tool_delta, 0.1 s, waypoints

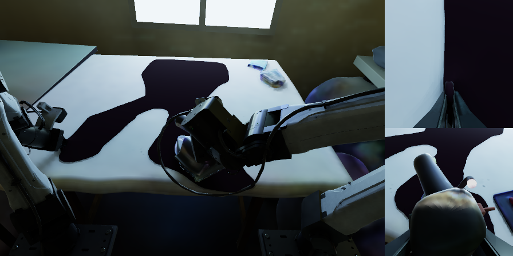R 43 388 426, -19 55 82, 95 -9 29, 48. L -411 522 538, 13 78 62, 98 -1 -19, 9. Camera 542, 2 64 77, 100 -2 0

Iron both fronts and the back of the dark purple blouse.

R422518511493496494459 L499501500500500499491
